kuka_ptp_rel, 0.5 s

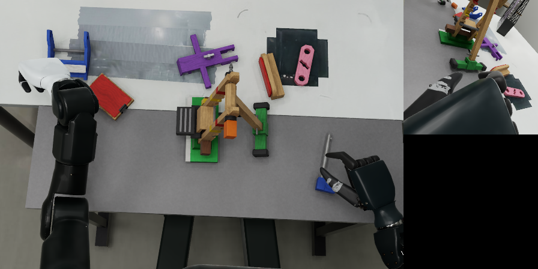R joints -27 -71 74 -30 3 15 -52, 355 -220 124, 48 80 -35, 83 -29 47, 23, tips -12 73 196, -5 114 195, -15 81 136, -37 91 130, -58 103 126. L joints -42 19 0 11 110 11 -72, 526 371 69, 12 8 -99, 83 53 15, 34, tips 17 54 191, 26 141 188, 33 95 136, 54 101 128, 77 112 122. Camera 129 26 1140, 26 1 -96, 3 -100 0

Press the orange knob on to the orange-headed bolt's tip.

R: PTP_REL {A1 0.09, A2 0.25, A3 -0.04, A4 -0.03, A5 0.04, A6 0.23, A7 -0.15}
R: GRIP(29.8)
L: PTP_REL {A1 -10.77, A2 -10.63, A3 15.78, A4 19.62, A5 29.65, A6 -6.14, A7 0.22}
L: GRIP(41.5)
